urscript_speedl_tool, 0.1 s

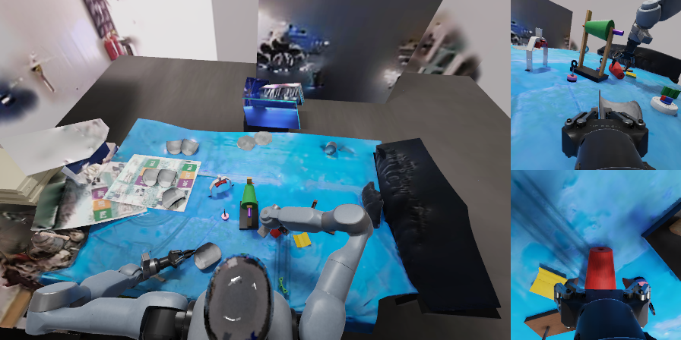R 173 1193 540, 27 92 27, -71 0 70, 90. L -277 1195 401, 83 30 47, 53 -21 -82, 12. Camera 1242, 2 79 62, 100 -3 0

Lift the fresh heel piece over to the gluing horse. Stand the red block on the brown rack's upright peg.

speedl(in_tool([-0.007, -0.001, 0.051, 0.00, 0.00, 0.00]), a=5) # right
rq_move(32) # right
speedl(in_tool([-0.001, 0.003, 0.036, 0.00, 0.00, 0.00]), a=5) # left
rq_move(227) # left
